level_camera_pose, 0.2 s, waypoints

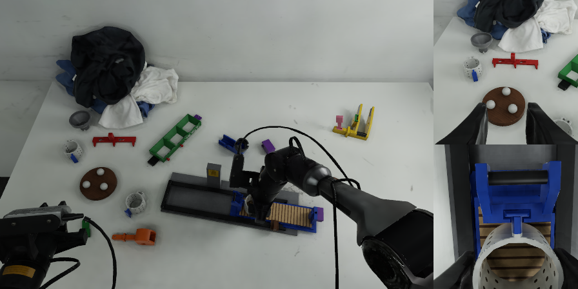R 98 729 322, -14 99 4, 17 -1 98, 46. L -294 516 216, -12 39 91, 99 4 11, 25. Camera 774, 0 82 57, 100 0 0
R525682330486599504517499598046 L427629304488539591599504511025

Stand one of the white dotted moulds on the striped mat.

R525684330486599503518500598036 L427629304488539591599504512026
